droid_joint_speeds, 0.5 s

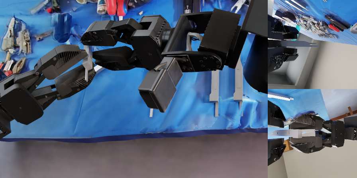R joints -50 -26 56 -80 18 -38 25, 461 147 196, 7 98 -17, 31 14 94, 24. L joints 17 56 3 -120 163 26 13, 428 152 206, 62 -78 -10, 32 13 94, 16. Camera 157 -195 708, 36 40 -84, 16 -92 -36

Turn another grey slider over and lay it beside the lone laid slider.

[0.00, 0.00, 0.00, 0.00, 0.00, 0.00, 0.00, 0.74, 0.00, 0.00, 0.00, 0.00, 0.00, 0.00, 0.00, 1.00]
